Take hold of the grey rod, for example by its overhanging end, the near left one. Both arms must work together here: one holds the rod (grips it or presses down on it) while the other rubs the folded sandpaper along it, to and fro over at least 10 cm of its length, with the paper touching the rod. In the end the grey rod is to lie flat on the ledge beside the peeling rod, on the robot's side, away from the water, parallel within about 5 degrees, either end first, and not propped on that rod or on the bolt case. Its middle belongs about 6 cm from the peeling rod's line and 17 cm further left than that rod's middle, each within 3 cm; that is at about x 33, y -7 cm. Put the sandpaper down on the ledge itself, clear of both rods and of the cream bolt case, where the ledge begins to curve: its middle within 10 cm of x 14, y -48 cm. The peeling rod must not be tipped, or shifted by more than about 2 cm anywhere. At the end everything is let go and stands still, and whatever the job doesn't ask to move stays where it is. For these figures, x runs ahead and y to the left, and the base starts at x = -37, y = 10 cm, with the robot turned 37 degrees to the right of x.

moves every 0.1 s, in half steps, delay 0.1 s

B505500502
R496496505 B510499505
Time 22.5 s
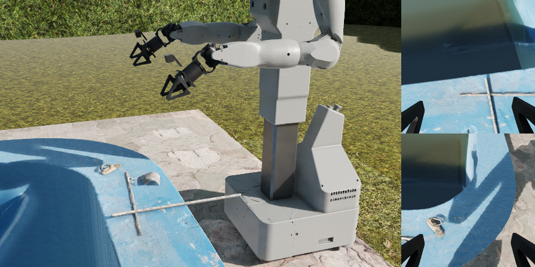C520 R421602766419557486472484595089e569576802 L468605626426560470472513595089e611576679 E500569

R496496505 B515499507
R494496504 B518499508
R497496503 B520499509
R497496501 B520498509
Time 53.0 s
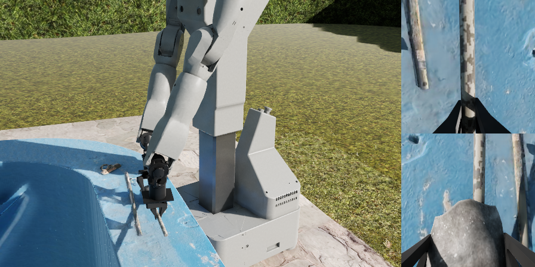C520 R453712651514582445403500475071e474575731 L461708601496598519597499523013e508565634 E500569

R489516554 L504504498
R489516551 L505504496e504502491
R490516546 L503504495
R491518548 L500502493
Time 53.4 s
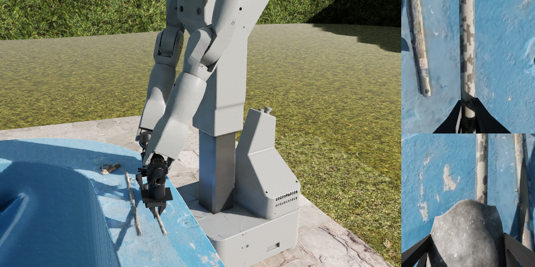C520 R451713658514582444403499475071e473576737 L461708602496598519597500523013e508565634 E500569

R493516541 L499500494
R496512537 Le493502503
R497512532 L500504503
R499512526 L490504510e499500494
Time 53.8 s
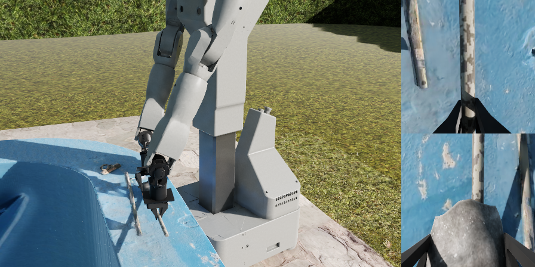C520 R449716665514582445403500475071e472576740 L463708600496598518597499524013e509565634 E500569

R500512517 L494504505
R500510514
R500510517 L504504501e495502504
R500510522 L503504500e492502504
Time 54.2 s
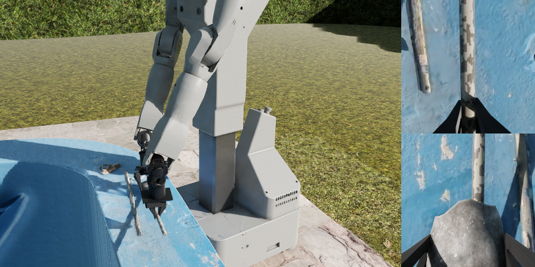C520 R448716666514581443403499475070e471576741 L461708601496598519597499524013e509565633 E500569

R501510523 L502504501
R501510520 L503504500
R503510517
R502510514 Le503502492
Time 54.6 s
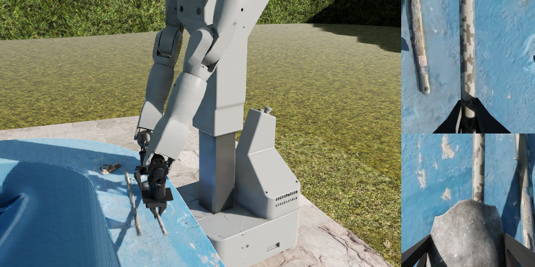C520 R448716667514581443403499475070e471576741 L461708602496598519597500524013e508565634 E500569

R502510514 L500504497e505502489
R500500500500500500500 L499502494
R500500500
R501504506 L506504499
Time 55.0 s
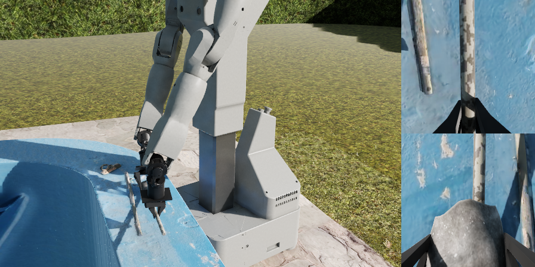C520 R448716667514581443403499476070e471577742 L461708601496598519597500524013e508565633 E500569

R502504504 L500504503
L494504505e503500495
Re499498492 L496502502e506500492
R504502498e499498492
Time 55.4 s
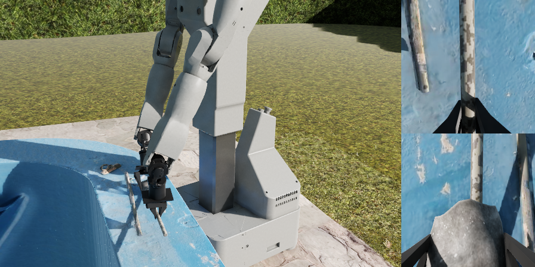C520 R448716669514582444403499475070e471577742 L462708601496598519597500523013e508565634 E500569

R503504500 Le502498494
Re499498492 L496502502e510498485
R501500496
R503500495 L504504501
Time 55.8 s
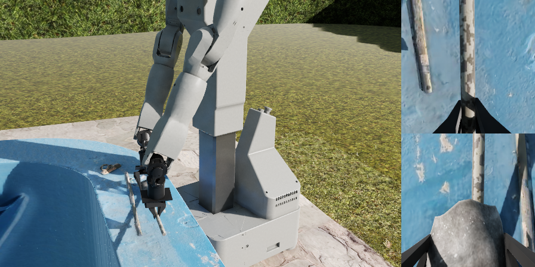C520 R448716668514581444403499476070e472577742 L462708601496598519597499524013e509565633 E500569

L502504501
R499504504
R500504503 L502502497
L502502497
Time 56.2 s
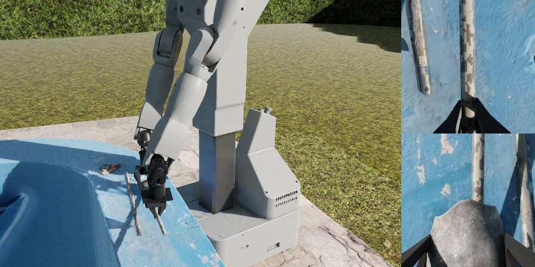C520 R448716668514581444403499476070e472577742 L461708602496598519597500524013e509565633 E500569

hold
Le495500504
Le494500505
R486488512503510500500
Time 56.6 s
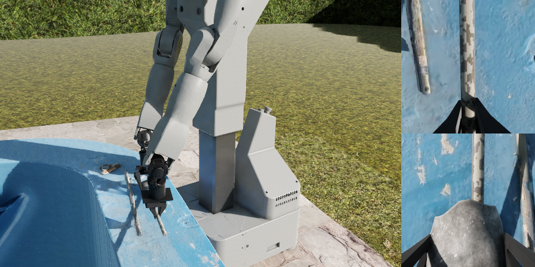C520 R448716668514581444403499476070e472577745 L461708601496598519597500523013e509565633 E500569

R476476524507520500500
R465470546507520500500
R456476570507518500500
R453480567507516500500
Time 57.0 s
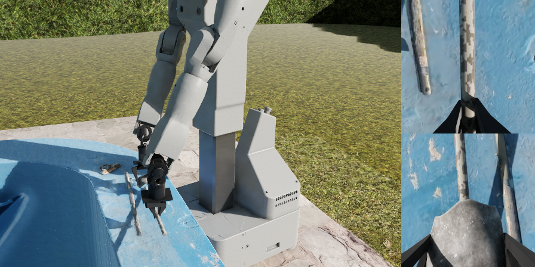C520 R443710673507584446401501488070e474578756 L461708602496598519597500523013e509565633 E500569

R451490563506514502500
R450496555504514501500
R451496546503516500500
R449498549504516501500
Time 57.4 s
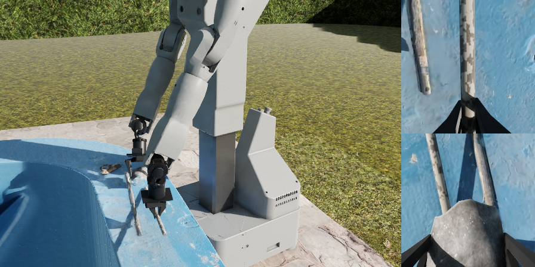C520 R433709684502586449400501499070e474577766 L461708602496598519597500523013e509565633 E500569

R448500554507516500500
R452504559507514500500
R450502558504514501500
R448500554504516501500
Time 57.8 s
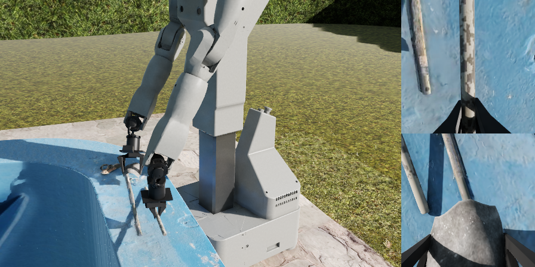C520 R423709694497588452400502510070e472576770 L461708602496598519597500523013e509565633 E500569

R452500552506516502500
R470500533504508501500
R476500524503506500500
R473500525502508501500
